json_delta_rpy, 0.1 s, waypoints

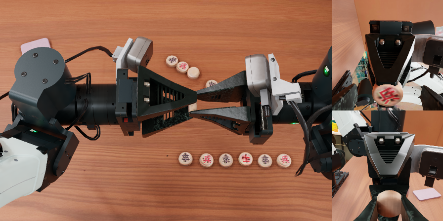R 228 -21 250, -1 100 -2, 99 1 14, 23. L 228 -2 250, 1 -100 1, -13 0 99, 57. Camera -7 20 707, 44 1 -90, 1 -100 0

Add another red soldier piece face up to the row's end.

{"right": {"position": {"x": -0.3, "y": -0.1, "z": 0.4}, "rotation": {"roll": 0.0, "pitch": 0.2, "yaw": 0.0}, "grip": 0.00}, "left": {"position": {"x": 0.3, "y": 0.2, "z": -0.4}, "rotation": {"roll": -0.2, "pitch": 0.7, "yaw": -0.1}, "grip": 0.00}}
